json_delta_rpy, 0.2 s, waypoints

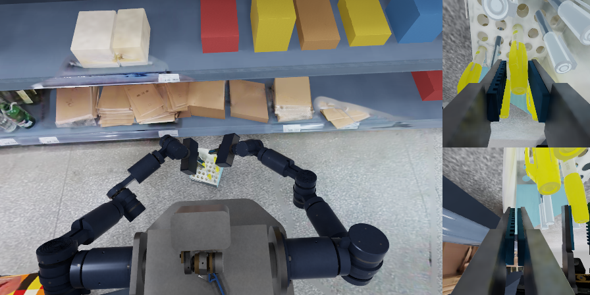R 523 9 159, 23 68 -70, -94 33 0, 3. L 465 58 143, -2 -41 -91, 100 -7 1, 19. Camera -3 -43 1445, 39 0 -92, -4 -100 -2

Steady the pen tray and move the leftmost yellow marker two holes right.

{"right": {"rotation": {"roll": 0.1, "pitch": 0.0, "yaw": 0.1}, "grip": 0.00}, "left": {"position": {"x": 0.3, "y": 2.2, "z": 18.0}, "rotation": {"roll": 0.2, "pitch": 0.2, "yaw": 0.3}, "grip": 0.13}}
